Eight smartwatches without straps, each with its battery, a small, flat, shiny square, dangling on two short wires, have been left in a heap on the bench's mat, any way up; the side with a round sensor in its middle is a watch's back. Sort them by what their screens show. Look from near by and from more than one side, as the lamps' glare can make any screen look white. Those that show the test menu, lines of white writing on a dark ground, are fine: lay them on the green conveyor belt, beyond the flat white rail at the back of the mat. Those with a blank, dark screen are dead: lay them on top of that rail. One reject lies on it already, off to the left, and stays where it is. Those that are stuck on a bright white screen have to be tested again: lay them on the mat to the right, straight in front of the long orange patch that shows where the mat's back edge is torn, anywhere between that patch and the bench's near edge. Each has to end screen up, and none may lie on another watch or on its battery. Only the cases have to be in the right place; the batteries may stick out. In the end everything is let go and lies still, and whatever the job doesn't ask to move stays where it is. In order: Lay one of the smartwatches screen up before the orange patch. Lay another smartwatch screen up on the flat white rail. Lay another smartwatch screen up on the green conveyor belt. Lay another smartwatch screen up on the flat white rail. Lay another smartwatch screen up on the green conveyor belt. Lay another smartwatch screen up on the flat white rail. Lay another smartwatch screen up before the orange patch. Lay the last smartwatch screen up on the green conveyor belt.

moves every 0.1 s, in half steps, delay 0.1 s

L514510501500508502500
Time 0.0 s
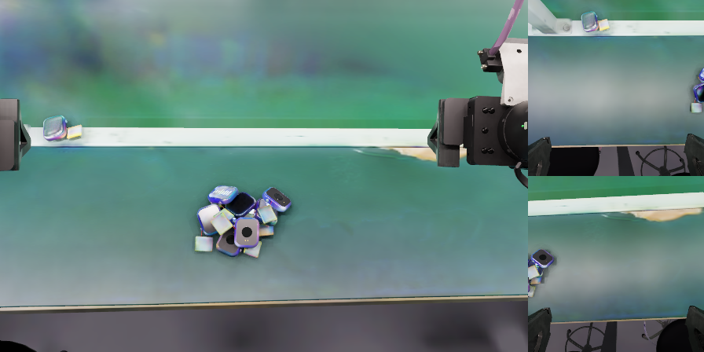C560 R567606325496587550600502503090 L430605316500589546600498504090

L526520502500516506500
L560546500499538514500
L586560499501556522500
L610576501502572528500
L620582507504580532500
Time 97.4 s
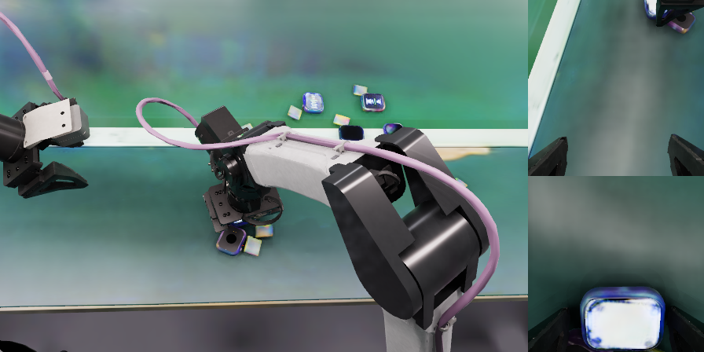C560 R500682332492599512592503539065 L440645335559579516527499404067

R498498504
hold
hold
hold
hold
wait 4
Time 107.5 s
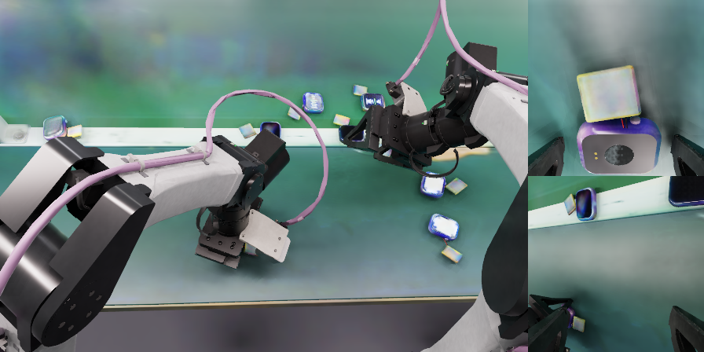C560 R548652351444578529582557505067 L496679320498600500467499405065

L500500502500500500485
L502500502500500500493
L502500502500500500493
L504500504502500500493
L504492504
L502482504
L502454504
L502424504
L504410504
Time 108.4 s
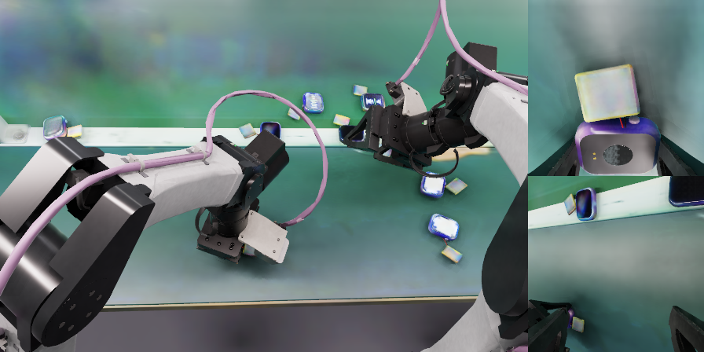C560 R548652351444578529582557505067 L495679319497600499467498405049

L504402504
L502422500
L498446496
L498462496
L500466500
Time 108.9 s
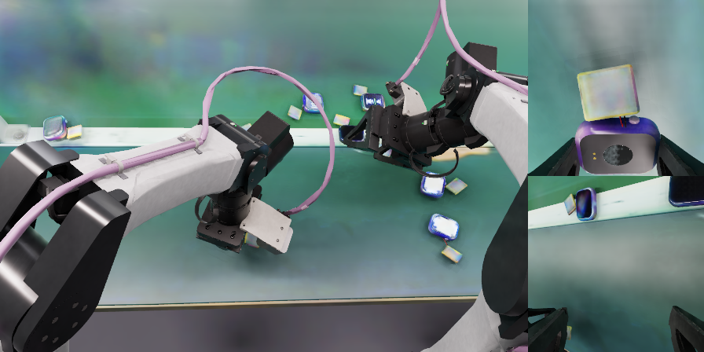C560 R548652351444578529582557505067 L496670320497600500467499405049

L502466502
L504470504
L504478504
L502490502
hold
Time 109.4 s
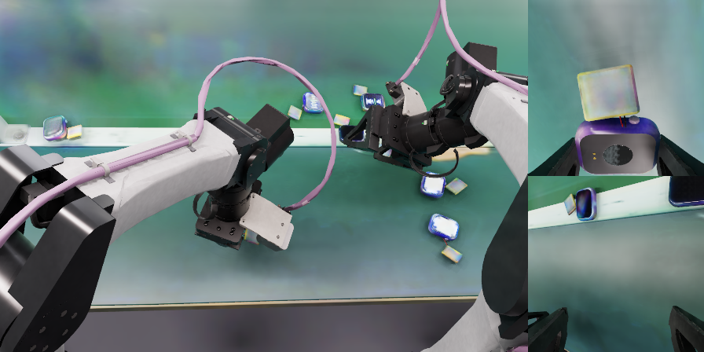C560 R548652351444578529582557505067 L496666320497600501468500405049

hold
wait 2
R492498500500500504500 L502498506499496490490
R484496499497500510500 L501492510497494482490
R462492498495500524500 L504480524497488458490
R442488496492498538500 L508468537496482436490
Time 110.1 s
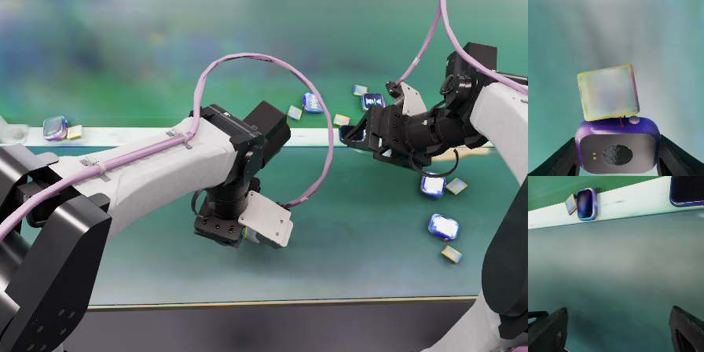C560 R547652351443577529581558505067 L495665321501600500470500405049

R420484495489498549500 L511456547493478415490
R408486492484498559500 L521450551494478401490
R402490490480498565495 L533448552495478391490
R402494490478498567495 L539442551495480387490
R404492492478498567494 L543434553497480386490
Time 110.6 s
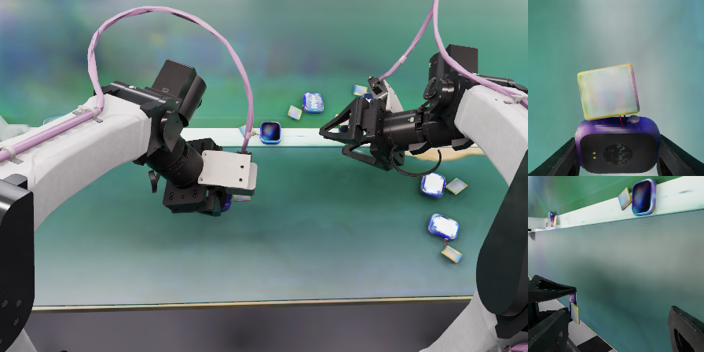C560 R533647350424560525562578504064 L491658331548588501495504400049

R406488494478498567500 L543424557501478384490
R412484498480498565500 L537426552501480390490
R420484501482498561500 L533424550502482398490
R432484504485498555500 L527424550506486410490
R439482506489496549500 L521430545507488420490
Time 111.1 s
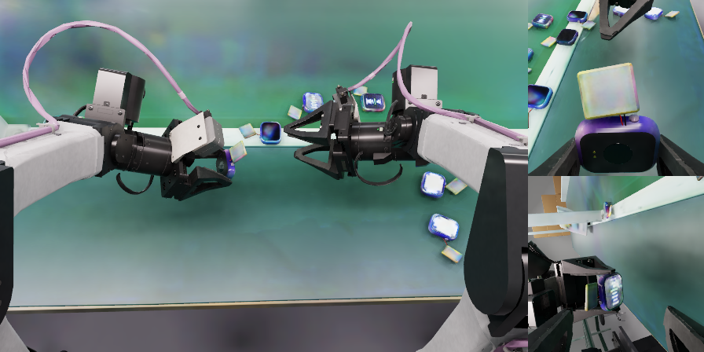C560 R516644348407531519531595494060 L494651340588546515518497402049

R445478511491496546500 L514442539506492432490
R449478511493496542500 L508450533508494442490
R447478509496496534500 L505456522509496454490
R443476508498496530500 L501460514512498465490
R437478506501498522500 L500466504513502477490
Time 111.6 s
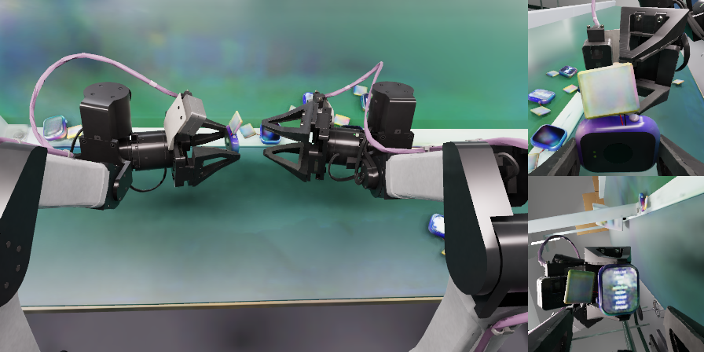C560 R505643349402510517508599487060 L496645347596514524525486404049

R439482508503500514500 L498476500513502487490
R449490511503504508500 L498490494510502493490
R457498515502506506500 L496502494506502496490
R471506520500508504500 L496508494506502498490
R479506521500508502500 L497510492
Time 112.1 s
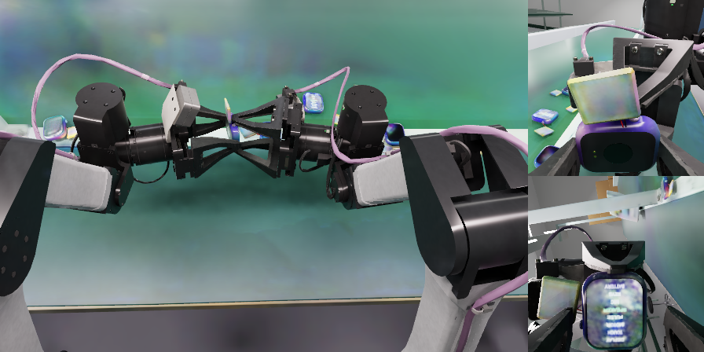C560 R494639348401502513501599488060 L497640348597506524525488404049

R489508517500508502500 L498512494
R493508516500506502500 L498508496
R495510514
R497510514
R497510512500504500472
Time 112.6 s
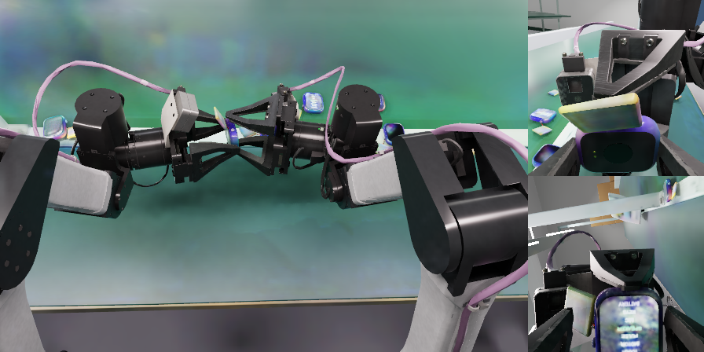C560 R492639349401502514500599488060 L496641347597505523524489403049

R497512512500504500472
R497508510502504500485
R498502508504504500492 L502504500
R500502508502504500493 L502504498
R500502508502504500493 L502504498
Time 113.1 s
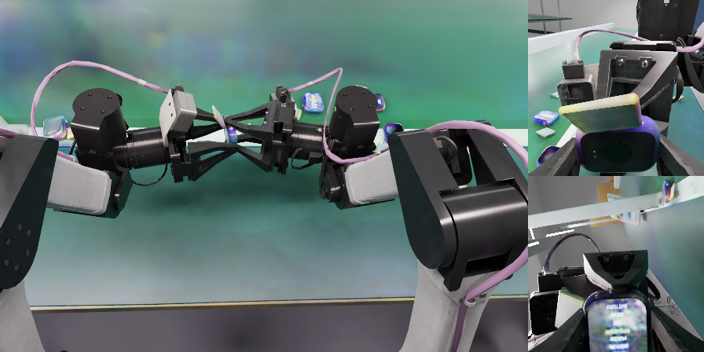C560 R492640349401502514500599487040 L496641347597504524524491403049

R502500506
R502500506
R502498504
R502498504
R502498504
R502498504
R502498504
R502498504
R502498504
R502498504
R502498504
hold
L502500500500502500519
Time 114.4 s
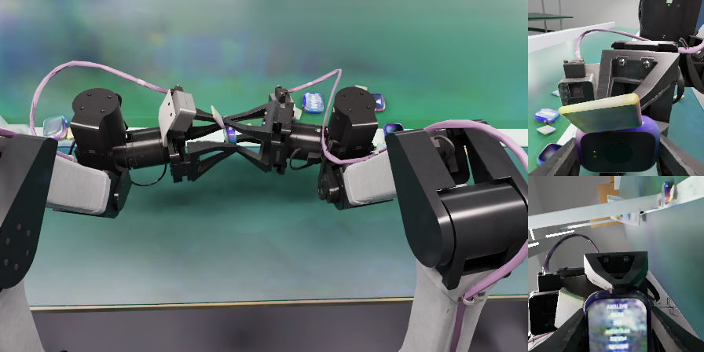C560 R491641349401502515500599488040 L495641348597505524525490404049

L502500500500502500519
L502498500500502500513
R499500488498492500490 L500496502
R505500486498492500490 L494496500
R513500485498492500490 L486496499
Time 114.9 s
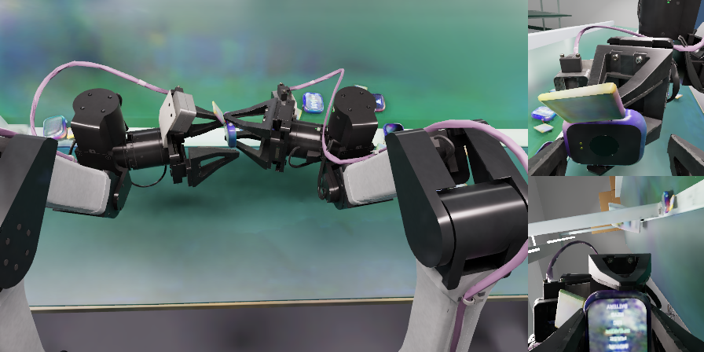C560 R491640351402502519499599488040 L495642347597505524524489404067

R527502486500492498490 L468494494
R539504486500492494490 L455494487502500502500
R540510495503492486490 L441494484501500508500
R532510496503490480490 L437490482503500512500
R516512505508484470490 L441486480503502518500
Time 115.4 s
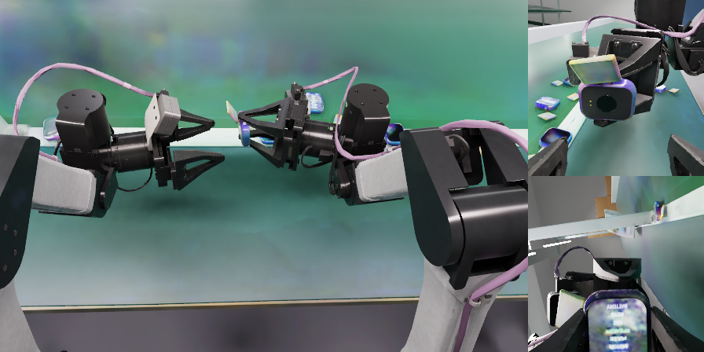C560 R497642354402506521504599490039 L489643346597508524524487404067

R505518510510484465490 L447494481500502524500
R503536518509482452490 L445500483498502528500
R507554520508486442490 L443508474494502532500
R508572533510486429490 L428516465489502541500
R512598539507486416490 L414522459487502549500
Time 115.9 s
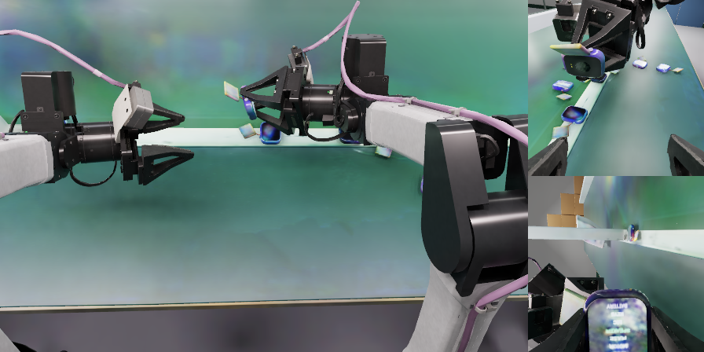C560 R499641367406527522530595509039 L477641346595521524526493404067

R511618541506486404490 L389522449486504563500
R509618541508486398490 L370530438479504575500
R513610543511486394490 L362538429475506581500
R521604551513486393490 L363542423469508582500
R527600552513490395490 L390538431472508568500
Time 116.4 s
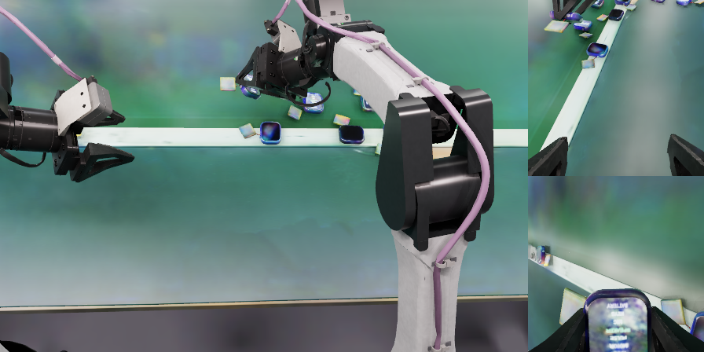C560 R499654386435570530576559526039 L453641343578557527531502405067

R531600548512492399490 L415530443477508555500
R532600528505494414490 L451522457482506533500
R533596516500496430490 L472510470487504519500
R530592496493498451490 L483500483491502511500
R525586486490498469490 L489496489494500506500
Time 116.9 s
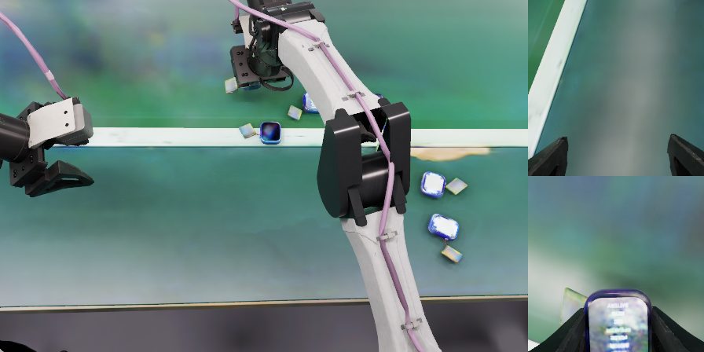C560 R501668401477588542593508535039 L442646336561577518527501404067

R515574477487498483490 L491494491
R503566476489498491490 L493496492
R497556478488498497490 L494498494
R493550480490498499490 L496498496
R489538479490496501490
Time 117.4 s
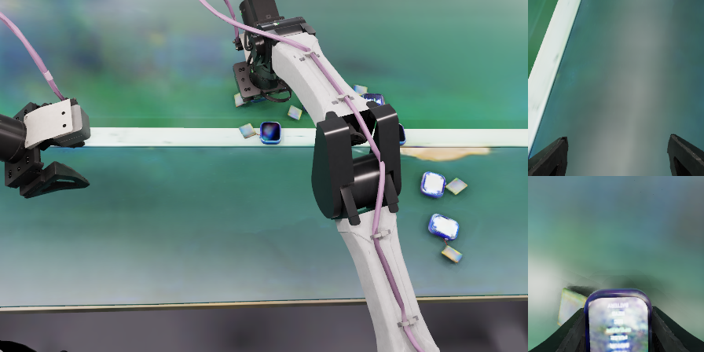C560 R506677401487590541594498535039 L440645335559579516527499404067

R491536477488496501490
R492532475488496501490
R492530475488498501490
R492532475488498503490
R492532475488498501490
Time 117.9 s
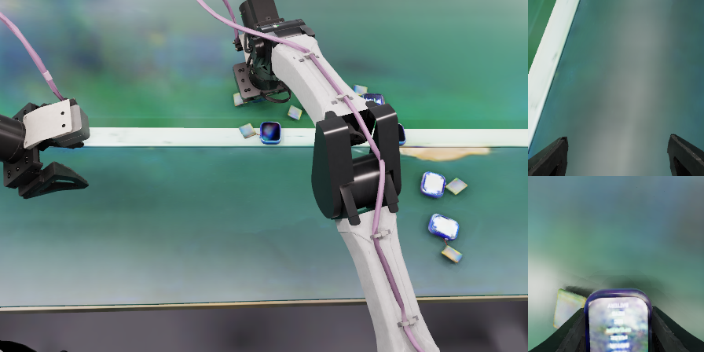C560 R506677402487590542594497535039 L440645335559579516527499404067

R492528475488498503490
R489518481492498503490
R493514486492498503490
R495508490
R498500496
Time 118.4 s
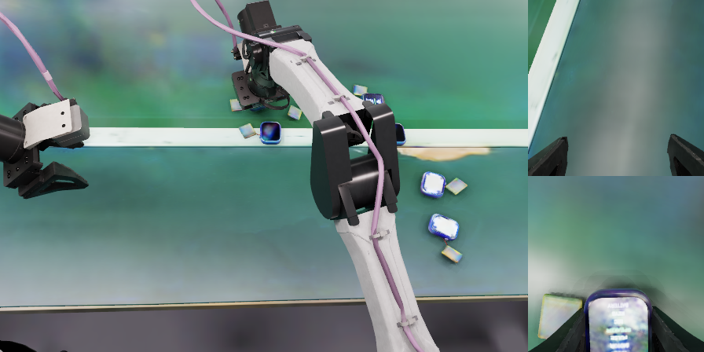C560 R505681399487592538593499536039 L440645335559579516527499404067

hold
hold
hold
R500496504500502500515
R500496506500502500515
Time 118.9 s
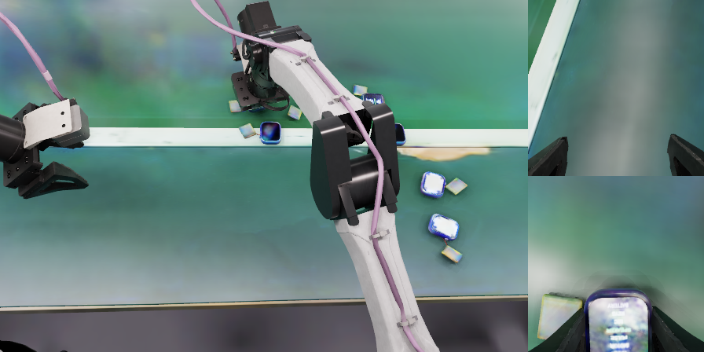C560 R504681398486592537593500537041 L440645335559579516527499404067

R499494510502502500511
R500496508
R500488504
R502476502
R504454496
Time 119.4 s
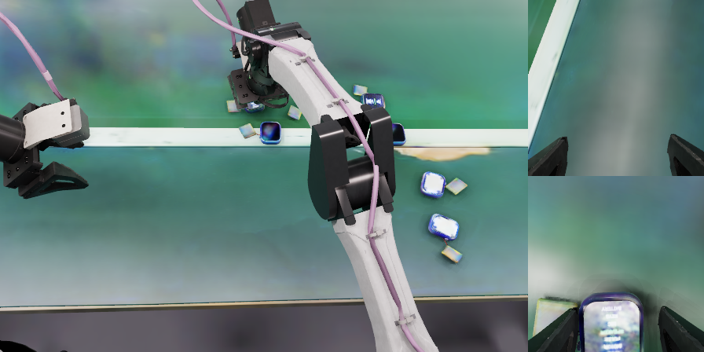C560 R504680399486592537593500536053 L440645335559579516527499404067

R507434490
R511418483
R515398477
R532376464508500500500
R547368455512500503500
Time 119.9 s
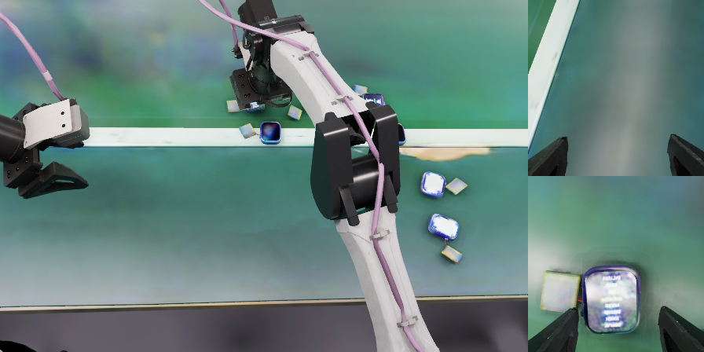C560 R506676394487594532593500536053 L440645335559579516527499404067

R570372442514500503500
R582380439516500503500
R600388436524506503500
R609394431528512506500
R613400421536518506500
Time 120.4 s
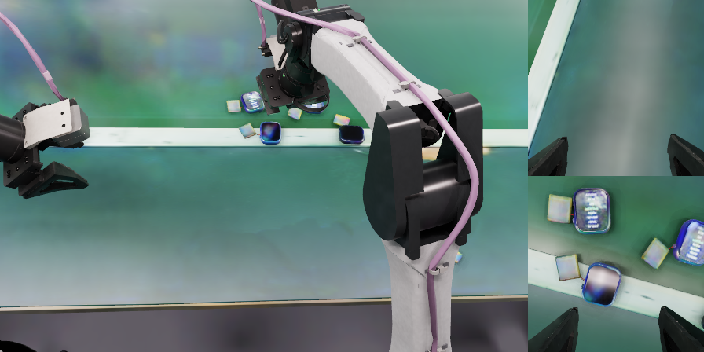C560 R520658376488594532594501534053 L440645335559579516527499404067

R613398421542522507500
R615402419548526507500
R617404421548528507500
R613412427546528507500
R604420432542526507500
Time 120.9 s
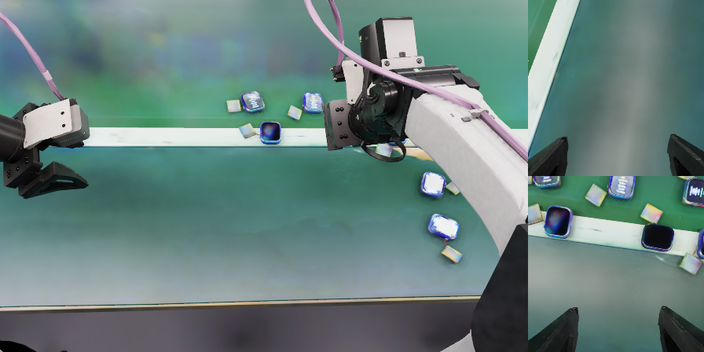C560 R543644354491587549598500519053 L440645335559579516527499404067

R577440453534520504500
R552456467526512502500
R527472490518506501500
R514484499512502499500
R508486504512500499500
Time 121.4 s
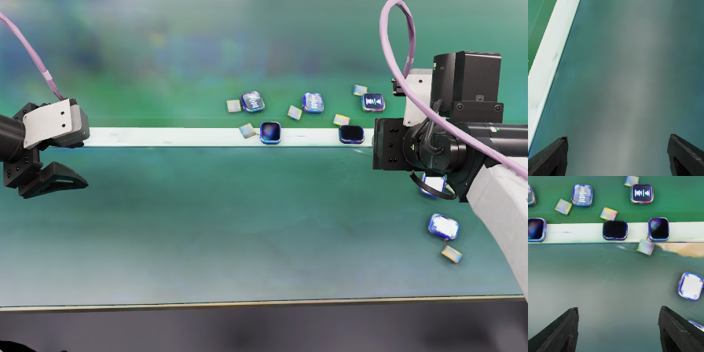C560 R556635345495579561600501506053 L440645335559579516527499404067

R508486504510500499500
R508486504510500499500
R510484505510500497500
R508486502510500497500
R506488502508500499500
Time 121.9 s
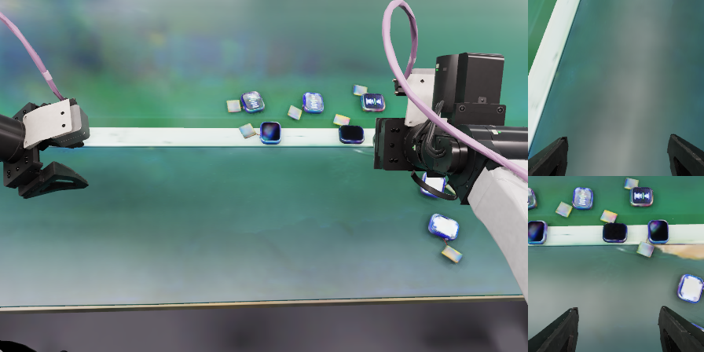C560 R557635345495578563600501507053 L440645335559579516527499404067

R504494502
R502498502
hold
hold
hold
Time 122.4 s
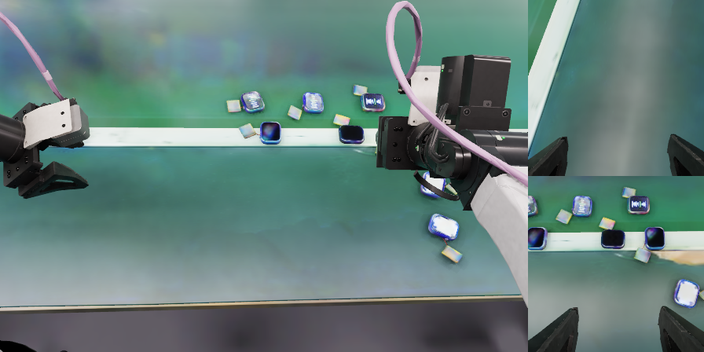C560 R557633345495575566600500507053 L440645335559579516527499404067

hold
hold
hold
hold
hold
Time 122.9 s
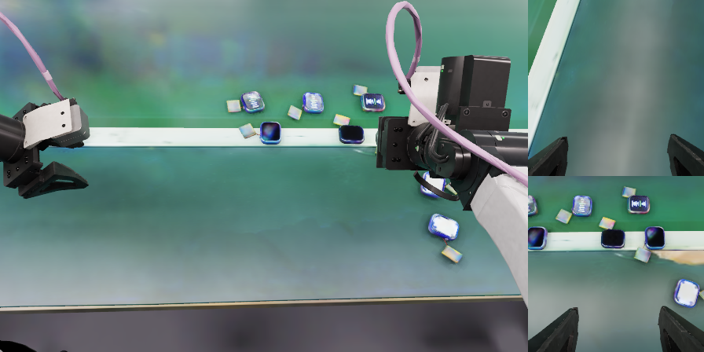C560 R557633345495575565600500507053 L440645335559579516527499404067

hold
hold
hold
hold
hold
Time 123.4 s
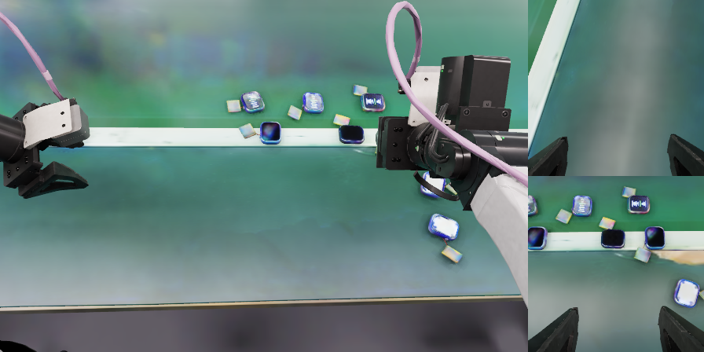C560 R557633345495575565600500507053 L440645335559579516527499404067

done
